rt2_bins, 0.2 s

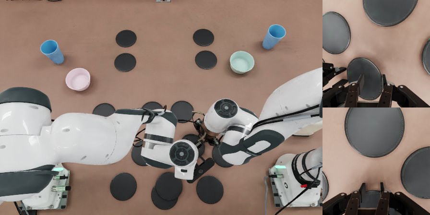R 155 -161 11, -3 4 -100, -80 -60 0, 36. L 80 -91 40, 16 -17 -97, -58 78 -23, 42. Camera -90 17 1032, 36 1 -93, -1 -100 -2

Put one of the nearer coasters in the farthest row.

0 128 128 128 128 128 128 152 129 126 130 131 119 127 134
